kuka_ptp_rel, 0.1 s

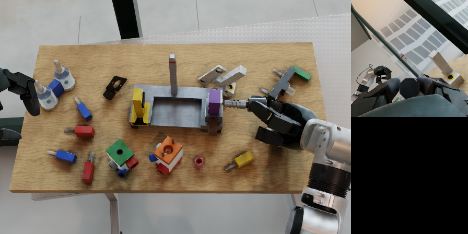R joints -37 -14 -25 15 11 79 24, 361 -121 165, 41 85 33, 71 -7 -71, 24, tips -26 62 123, -24 93 120, -53 37 50. L joints -34 64 7 19 5 -4 -67, 281 262 248, -34 -58 -74, 92 -37 -13, 40, tips 20 56 120, 22 103 118, 49 35 46. Camera 1 3 803, 46 3 -89, 1 -100 -3

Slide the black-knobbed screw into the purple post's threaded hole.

R: PTP_REL {A1 0.10, A2 0.19, A3 -0.04, A4 -0.38, A5 0.01, A6 0.18, A7 -0.22}
R: GRIP(0.0)
L: GRIP(45.8)
